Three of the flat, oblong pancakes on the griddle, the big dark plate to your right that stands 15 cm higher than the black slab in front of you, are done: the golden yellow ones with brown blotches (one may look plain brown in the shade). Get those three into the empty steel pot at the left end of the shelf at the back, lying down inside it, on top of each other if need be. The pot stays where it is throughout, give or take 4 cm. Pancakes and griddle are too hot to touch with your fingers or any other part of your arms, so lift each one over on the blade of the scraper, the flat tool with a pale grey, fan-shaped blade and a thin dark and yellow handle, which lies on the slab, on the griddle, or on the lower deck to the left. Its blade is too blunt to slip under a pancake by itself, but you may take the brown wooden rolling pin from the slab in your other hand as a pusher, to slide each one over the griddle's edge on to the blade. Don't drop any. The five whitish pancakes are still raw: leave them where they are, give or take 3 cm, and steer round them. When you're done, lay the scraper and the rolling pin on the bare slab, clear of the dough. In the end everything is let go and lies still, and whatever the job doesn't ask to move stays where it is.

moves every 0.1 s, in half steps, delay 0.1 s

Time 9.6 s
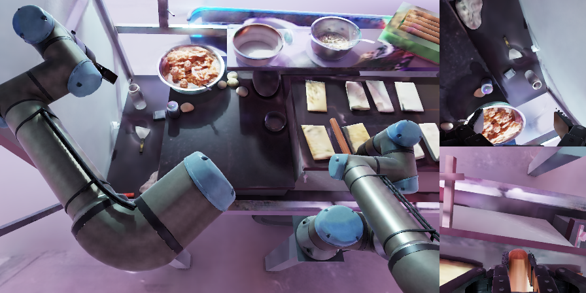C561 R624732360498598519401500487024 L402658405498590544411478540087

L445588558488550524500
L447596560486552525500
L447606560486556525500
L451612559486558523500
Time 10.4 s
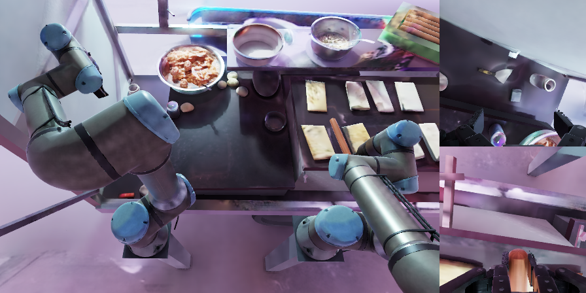C561 R624732360498598519401500487024 L382697427495595531471469590087

L474644541483564521500
L479648534483564519500
L486650527483566519500
L492650522483566519500
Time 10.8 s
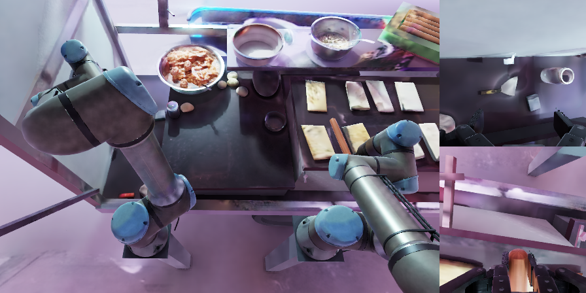C561 R624732360498598519401500487024 L378723435493597524513477597087

L496648515483564517500
L500648510482562515500
L504646501482562513500
L510644496482562513500
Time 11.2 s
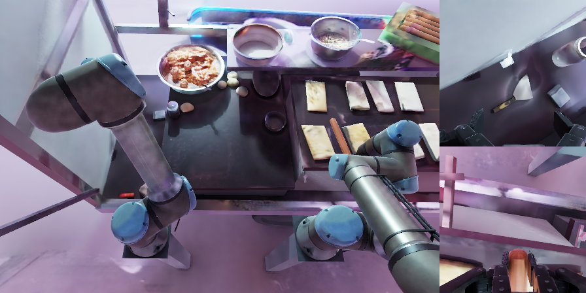C561 R624732360498598519401500487024 L377750438491598516552491585087

L512638490484560513500
L516632485484558511500
L517626481483556509500
L519618479483552509500
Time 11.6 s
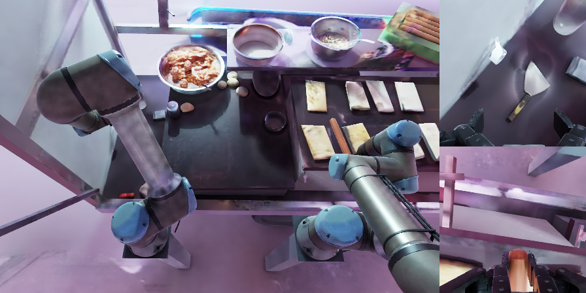C561 R624732360498598519401500487024 L379774436488599510580504560087

L518612477485550509500
L520602474487546506500
L521594470487542506500
L519582470487538504500
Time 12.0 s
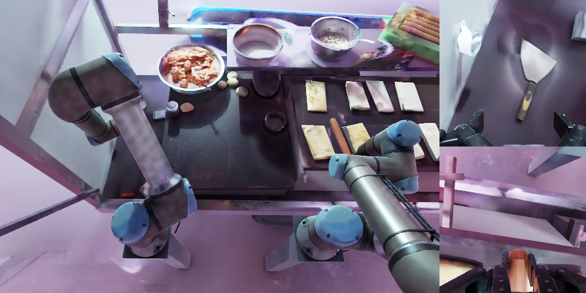C561 R624732360498598519401500487024 L382792432486599506593512535087

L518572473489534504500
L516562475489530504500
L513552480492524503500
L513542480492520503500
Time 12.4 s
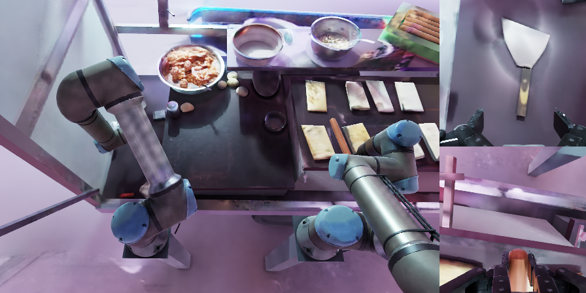C561 R624732360498598519401500487024 L385805428484599502598516512087

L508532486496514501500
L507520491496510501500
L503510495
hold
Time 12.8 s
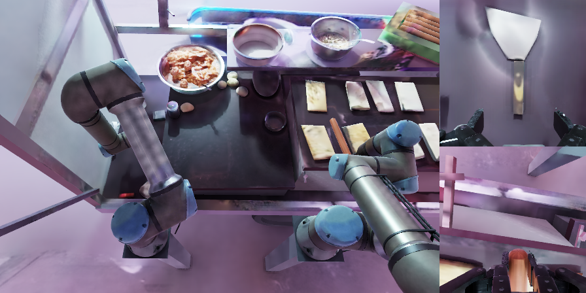C561 R624732360498598519401500487024 L387812425483598500598517501087

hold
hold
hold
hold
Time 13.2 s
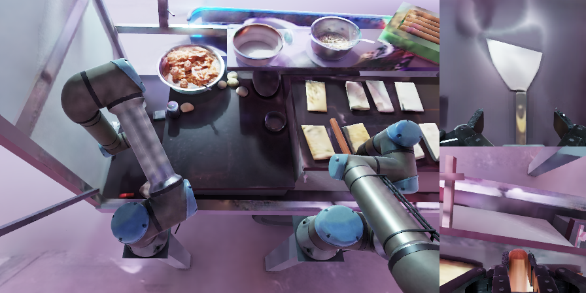C561 R624732360498598519401500487024 L387812425483598500598517501087

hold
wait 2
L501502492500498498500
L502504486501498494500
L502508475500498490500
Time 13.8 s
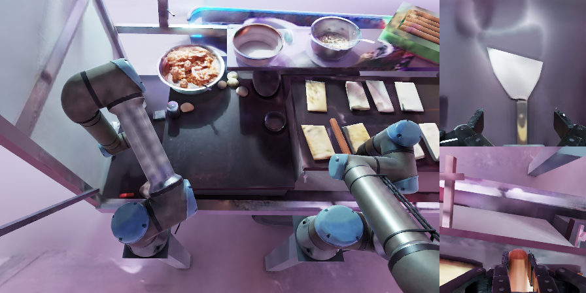C561 R624732360498598519401500487024 L387812424483599500599517501087

L500508474500500490500
L499508472500500490500
L500508474500500490500
L500508474500498490500
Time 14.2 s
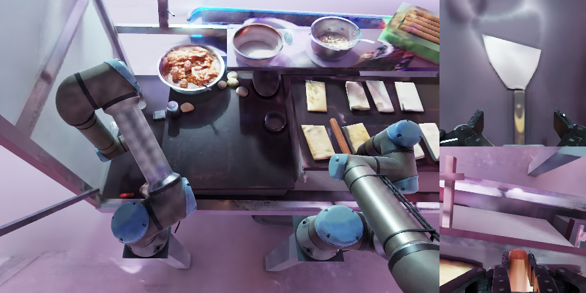C561 R624732360498598519401500487024 L387814419490599500599510501087

L500508474500498490500
L501510471500498490500
L501510471500500490500
L502514473501500492460
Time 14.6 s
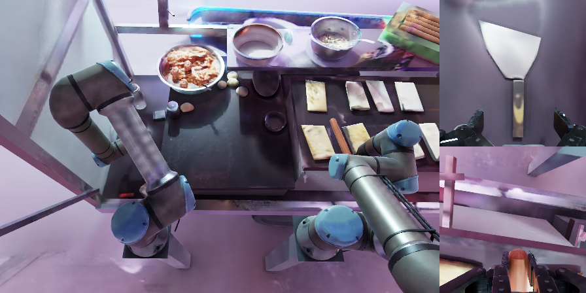C561 R624732360498598519401500487024 L387816415496600500600504502087

L500516478501500494460
L501522482499498496460
L500524486500498498465
L500526490500500500481
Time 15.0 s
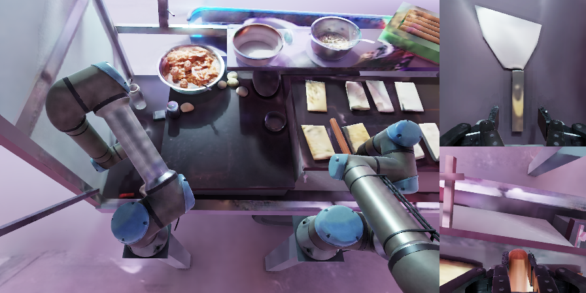C561 R624732360498598519401500487024 L387819411500600500600500502049

L497524494500500500487
L499522496
L498520498
L500512500500500500466
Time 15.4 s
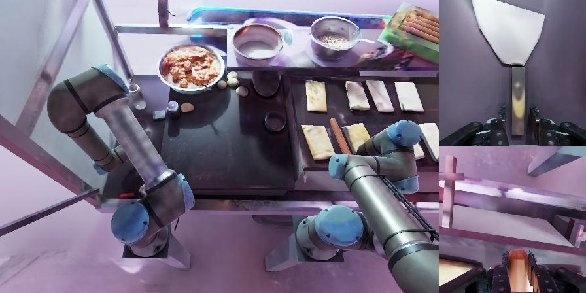C561 R624732360498598519401500487024 L388823410500600499600500502034

L498504502502500500466
L498498500502500500468
L498498500502500500484
L500500498500500500484
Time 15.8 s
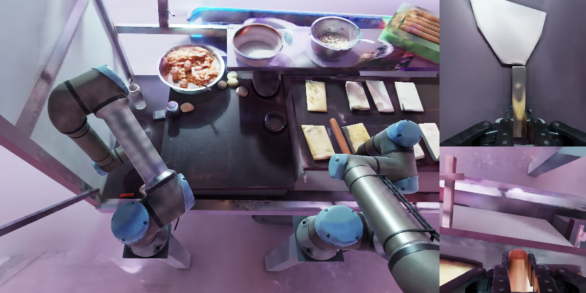C561 R624732360498598519401500487024 L387824410500600500600500502016

L500500500500500500484
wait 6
L500482500
L500464500
L502432500
L502416502
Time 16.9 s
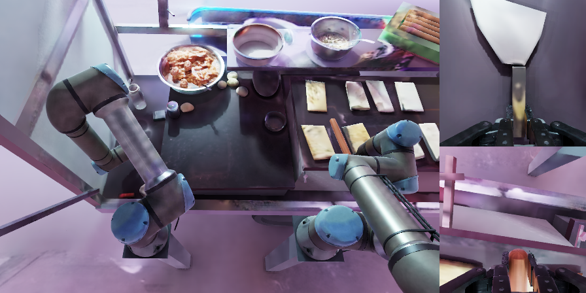C561 R624732360498598519401500487024 L387822410500600500600500502016

L504392501
L507382503
L511372502
L511372502
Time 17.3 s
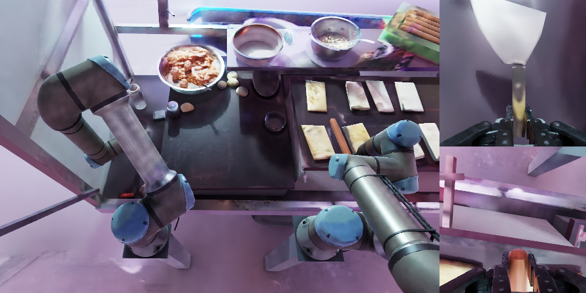C561 R624732360498598519401500487024 L388801409500600500600500502016

L519376503500502502490
L529382501500506502490
L551394503500514500490
L567404503500520500490
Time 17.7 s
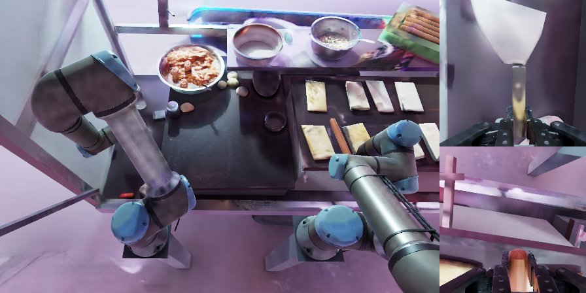C561 R624732360498598519401500487024 L393780409500600499600500500016

L588416505500528500490
L598422504500532500490
L604424505500534500490
L606424502502534500490
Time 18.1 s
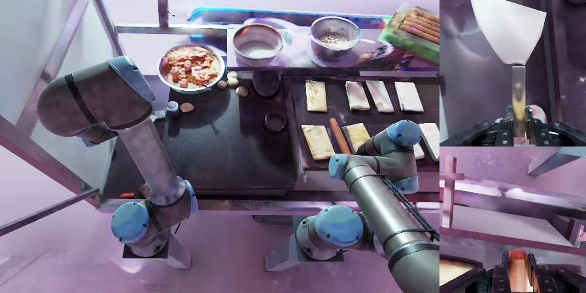C561 R624732360498598519401500487024 L408764410500600499599500483016

L606426504502534500490
L604426503500534500490
L604426505500532500490
L605422507500532502490
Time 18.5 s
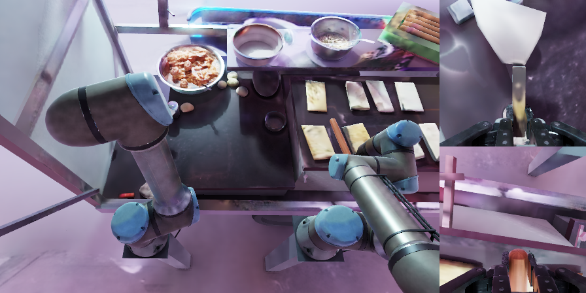C561 R624732360498598519401500487024 L425753410500600499594499465016

L605424507502532500490
L605422507502534500490
L600428505502532500490
L598428506500532500490
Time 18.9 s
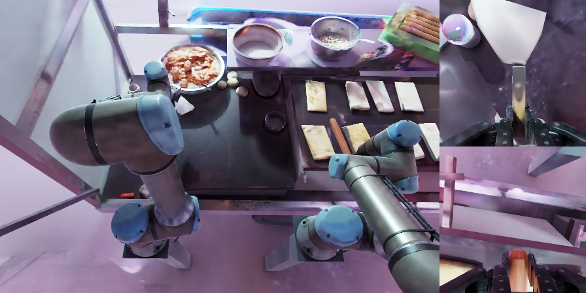C561 R624732360498598519401500487024 L446738411500600500583500445016

L584440504500526500490
L570446504500522500490
L539470503502512500490
L517484503502506500490
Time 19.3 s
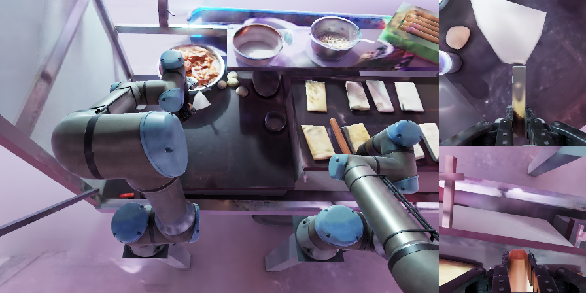C561 R624732360498598519401500487024 L461728411500600499574499432016

hold
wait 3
L512498508500502500490
L543494529500510500490
L595490555500520500490
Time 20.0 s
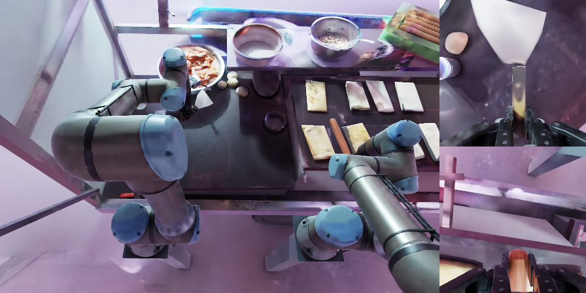C561 R624732360498598519401500487024 L462727412500600500572500431016

L651488574500530502490
L704492577500538502490
L749500567500542500490
L783510543498546500490
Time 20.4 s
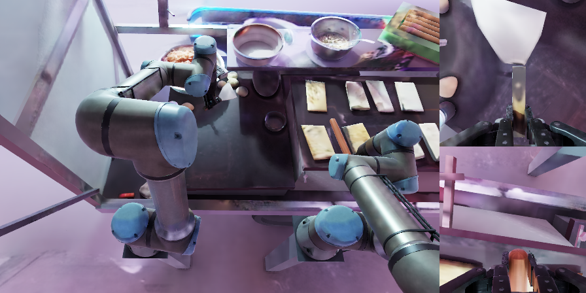C561 R624732360498598519401500487024 L491724425500600500557501418016

L802520512498546500490
L802528475500546500490
L781534448500540500490
L746536430500536500490
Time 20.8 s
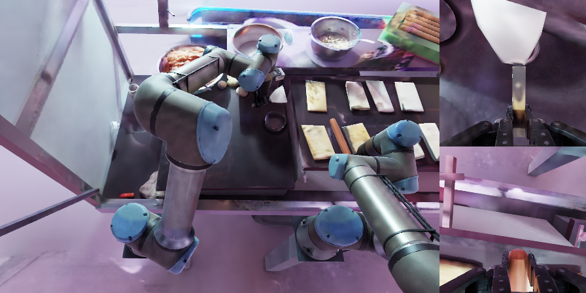C561 R624732360498598519401500487024 L538727427500600500535500406016

L689532431500528500490
L617522448500518500490
L553510475500508500490
L513504494
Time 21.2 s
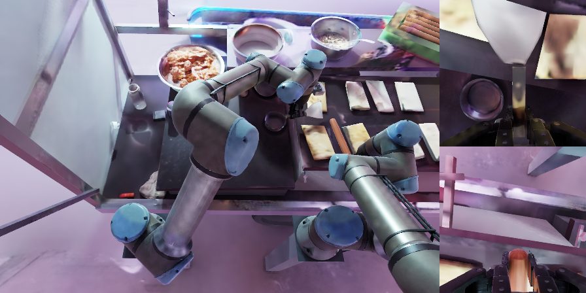C561 R624732360498598519401500487024 L576733415500600500516500401016

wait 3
L502508500
L504514497
L506522497
L507526493
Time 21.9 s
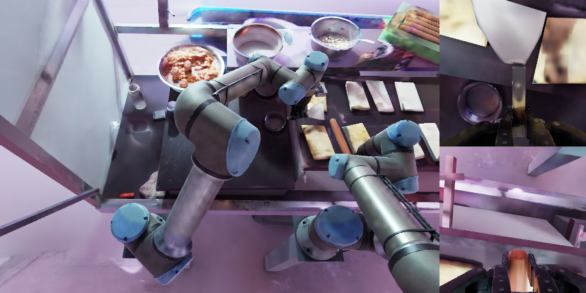C561 R624732360498598519401500487024 L577734415500600500515500401016

L505526495
L505522495
L502518498
L499516496
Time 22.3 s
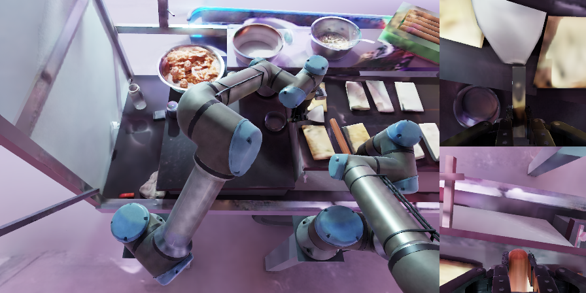C561 R624732360498598519401500487024 L578738414500600500515500401016

L498514498
L498512498
L500508498
L500504498
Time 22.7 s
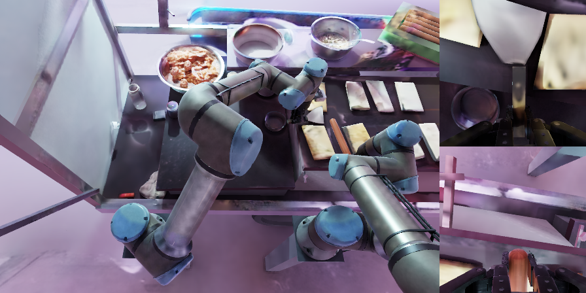C561 R624732360498598519401500487024 L579740414500600500515500401016

L500504498498498500540
L500504498498500500540
L500502498498500500540
L498500500500500500540
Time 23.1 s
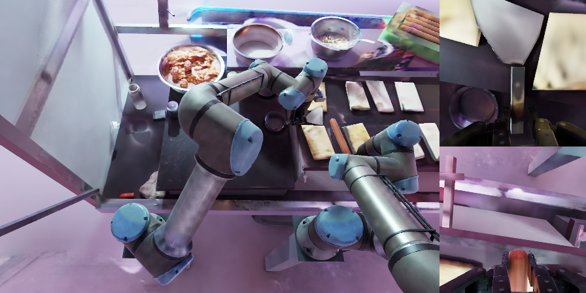C561 R624732360498598519401500487024 L578740414500600500516500401033

L498498502500498500540
L500498502500500500534
L500498500500500500521
L500500500500500500508
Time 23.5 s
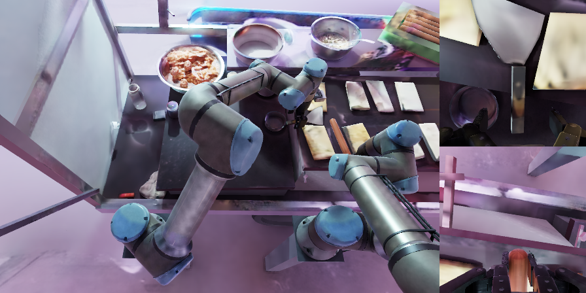C561 R624732360498598519401500487024 L578740414500600500516500401079

hold
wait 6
L496486499
L492474499
L482454499504504499500
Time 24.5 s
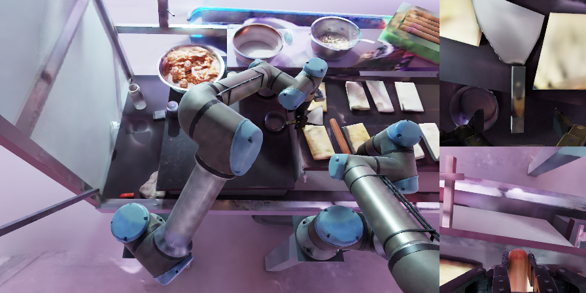C561 R624732360498598519401500487024 L578739414500600500516500401087

L474444502506508497500
L460432503511516492500
L454426504512520490500
L447424501516524489500
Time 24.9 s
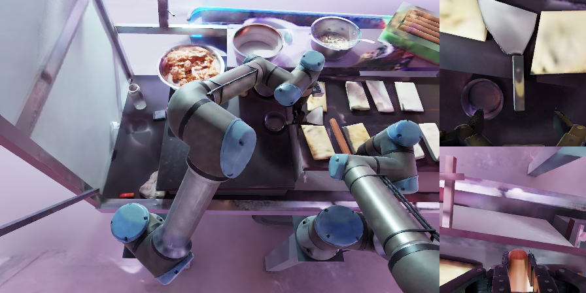C561 R624732360498598519401500487024 L573729414503600504510504401087

L450426502516524489500
L454438502514522489500
L462446502512518490500
L478470500507510495500
